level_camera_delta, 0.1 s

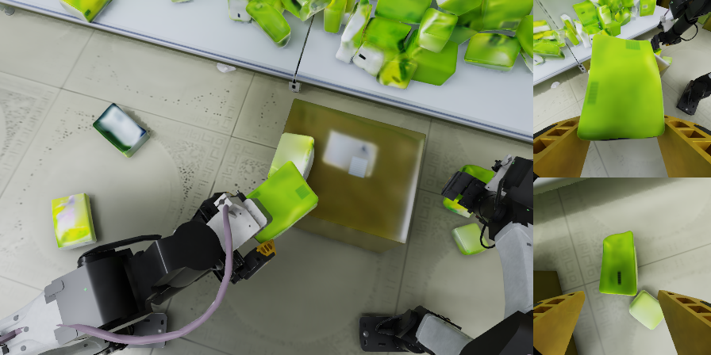R 461 784 215, 28 87 40, 83 0 -56, 94. L -26 574 115, 62 60 50, 62 2 -79, 70. Camera 891, 0 95 32, 100 0 0

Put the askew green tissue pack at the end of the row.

R500500500 L526475500503486494460
